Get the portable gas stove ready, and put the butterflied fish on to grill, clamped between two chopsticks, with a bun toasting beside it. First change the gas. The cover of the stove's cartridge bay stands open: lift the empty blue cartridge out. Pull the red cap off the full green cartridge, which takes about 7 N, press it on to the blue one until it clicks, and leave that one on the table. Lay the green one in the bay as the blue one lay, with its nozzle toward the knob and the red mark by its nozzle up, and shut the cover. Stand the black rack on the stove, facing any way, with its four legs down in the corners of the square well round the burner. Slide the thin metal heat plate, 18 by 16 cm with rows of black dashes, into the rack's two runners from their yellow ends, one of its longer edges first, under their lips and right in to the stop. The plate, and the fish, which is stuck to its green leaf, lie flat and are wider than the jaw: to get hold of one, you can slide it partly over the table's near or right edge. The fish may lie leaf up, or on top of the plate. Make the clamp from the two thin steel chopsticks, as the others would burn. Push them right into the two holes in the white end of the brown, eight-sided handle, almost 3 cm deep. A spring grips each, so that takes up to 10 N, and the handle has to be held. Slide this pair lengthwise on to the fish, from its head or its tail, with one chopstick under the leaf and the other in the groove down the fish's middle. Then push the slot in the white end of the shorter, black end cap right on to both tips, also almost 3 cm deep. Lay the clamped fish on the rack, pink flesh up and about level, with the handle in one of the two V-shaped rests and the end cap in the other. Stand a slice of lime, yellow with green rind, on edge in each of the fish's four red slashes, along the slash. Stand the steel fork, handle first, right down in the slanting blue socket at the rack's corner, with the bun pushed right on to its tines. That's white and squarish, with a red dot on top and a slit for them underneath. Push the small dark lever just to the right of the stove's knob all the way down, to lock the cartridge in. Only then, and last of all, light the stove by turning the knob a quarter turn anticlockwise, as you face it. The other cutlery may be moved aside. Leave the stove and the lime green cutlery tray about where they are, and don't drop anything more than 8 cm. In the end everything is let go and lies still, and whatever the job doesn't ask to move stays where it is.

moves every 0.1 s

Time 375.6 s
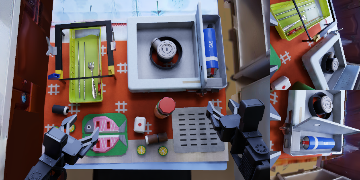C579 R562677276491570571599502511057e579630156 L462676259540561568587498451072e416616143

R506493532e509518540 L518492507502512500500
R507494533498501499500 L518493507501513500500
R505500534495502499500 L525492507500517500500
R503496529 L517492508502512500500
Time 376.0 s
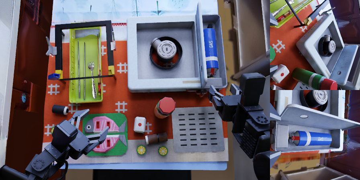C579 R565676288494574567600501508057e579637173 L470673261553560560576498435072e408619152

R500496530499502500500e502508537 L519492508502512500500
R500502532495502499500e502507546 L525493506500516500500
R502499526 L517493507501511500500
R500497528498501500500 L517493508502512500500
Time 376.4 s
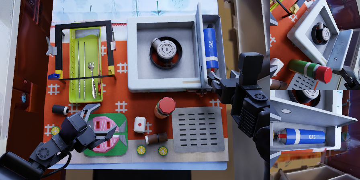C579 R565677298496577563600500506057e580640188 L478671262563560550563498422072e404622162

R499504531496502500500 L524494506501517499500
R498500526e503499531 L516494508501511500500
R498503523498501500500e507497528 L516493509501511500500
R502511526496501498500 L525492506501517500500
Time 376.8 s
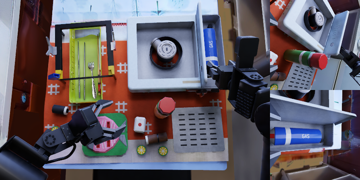C579 R565679307498580560600500504057e580640199 L487669264573559536546497411072e401625174

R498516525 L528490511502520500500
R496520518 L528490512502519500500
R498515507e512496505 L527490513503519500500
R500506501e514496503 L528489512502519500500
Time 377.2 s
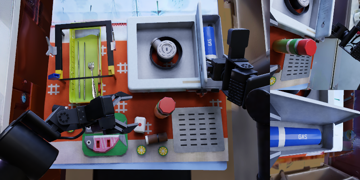C579 R564685313498581559600500503057e581638205 L498665266580558514519498402072e402628191

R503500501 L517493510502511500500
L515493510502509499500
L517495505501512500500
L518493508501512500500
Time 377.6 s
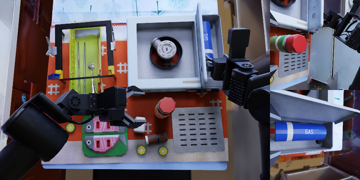C579 R564685313498581559600500504057e583638205 L505663268582558501503498400072e404629203

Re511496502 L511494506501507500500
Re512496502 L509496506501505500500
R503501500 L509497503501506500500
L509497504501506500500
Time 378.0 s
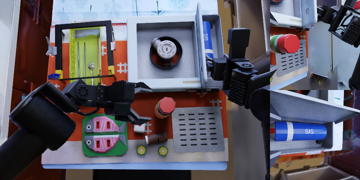C579 R564685313498581559600500504057e586637206 L509662269582558495494499400072e407630209

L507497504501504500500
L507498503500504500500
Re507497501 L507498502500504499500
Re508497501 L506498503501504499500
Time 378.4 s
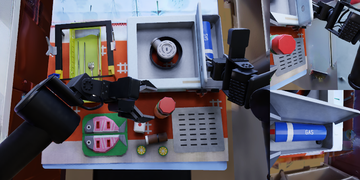C579 R564685313498581559600500503057e587636206 L512661270582557490488500401072e409630213

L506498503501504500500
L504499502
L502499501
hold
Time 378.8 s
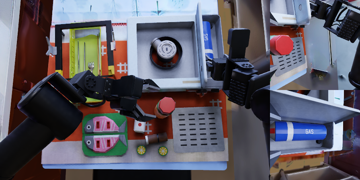C579 R564685313498581559600500504057e588636206 L513661270581557488485500401072e410630215

hold
hold
R497502511499500503460 L507505500
R494505521498500506460 L513511499
R492504528499500507460 L517513497
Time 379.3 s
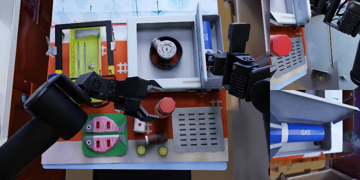C579 R562687320493582557600506504015e587635213 L517664270581557488485500401072e413631215

R491504528499500506472 L517514497
R491504528498500506485 L518514497
R491504528498500507500 L518513497
R495505518500500504500 L511507498499501500460
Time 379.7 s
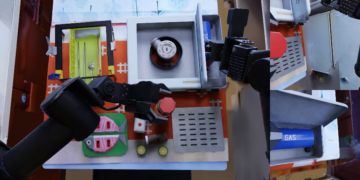C579 R560689329487582556599514503000e585632221 L523669269581557487485500401062e417633216

R497506507 L504502500499501500460
R497509500 L500500501500500500460
R498510500 L500500500500500500460
R502506500 L500500500500500500460
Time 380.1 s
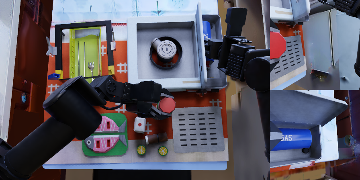C579 R560691330486581557599514503000e585632222 L523669269581557487484500401046e418633216

R506504498 L500500500500500500460
R510504497
R511505497e510496500
R511505497e509496501
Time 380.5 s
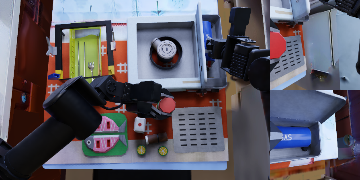C579 R562691330486581557599515504000e587631222 L523669269581557487484500401046e418633216

R513505497
R508497495499500498540
R504490493499500497540
R499489490501500496540
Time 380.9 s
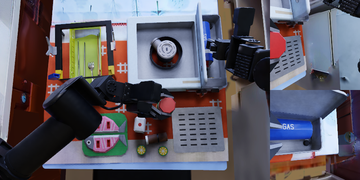C579 R565689329489582556599511503034e589631221 L523669269581557487484500401046e418633216

R499493488502500495528
R498499486501500496517
R498500492500500498508
R498500493500499498500
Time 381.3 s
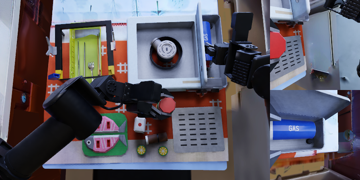C579 R565687325493582557600506503056e589632217 L523669269581557487484500401046e418633216

R498498494501499498500
R499499493501500497500
R500500492500500497500
R499499492500500498500
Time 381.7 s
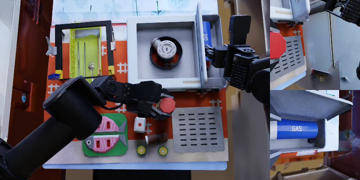C579 R565687323497581558600502504056e589633215 L523669269581557487484500401046e418633216

R498499493501500498500
R498500496
R498501498
hold
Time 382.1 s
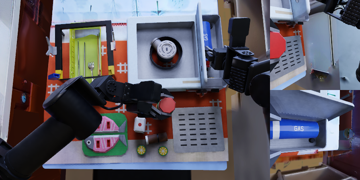C579 R565687321498581559600500504056e590633214 L523669269581557487484500401046e418633216

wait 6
R501501502499500508500
R502503503498499516500
R510504505497500518500
R510503506498501518500
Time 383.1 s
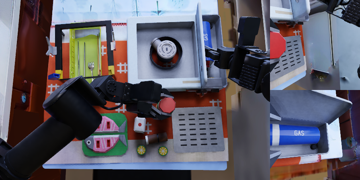C579 R564688322478580556597523505056e592632214 L523669269581557487484500401046e418633216

R509503506498501518500
R508505505498500518500
R505509505498501512500
R502512503499501506500
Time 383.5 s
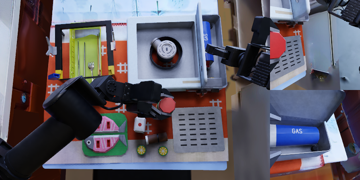C579 R565691324461574555590544505056e594630216 L523669269581557487484500401046e418633216

R497510502499500504500
R498510500
R499508501
R499507500
